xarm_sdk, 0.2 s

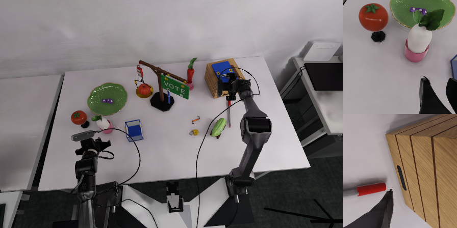R 508 -354 126, 57 -4 -82, 82 -6 58, 99. L 208 342 204, 73 17 -66, 22 -98 -2, 23. Camera -148 1 1034, 49 -1 -87, -7 -100 -3
right.set_servo_cartesian([507.6, -354.2, 126.4, 144.9, -0.2, 85.6])
right.set_gripper_position(850)
left.set_servo_cartesian([208.0, 341.9, 204.2, -178.6, -48.6, 11.6])
left.set_gripper_position(194)

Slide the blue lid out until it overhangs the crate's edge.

right.set_servo_cartesian([503.2, -355.1, 124.3, 145.7, -0.1, 85.2])
left.set_gripper_position(203)
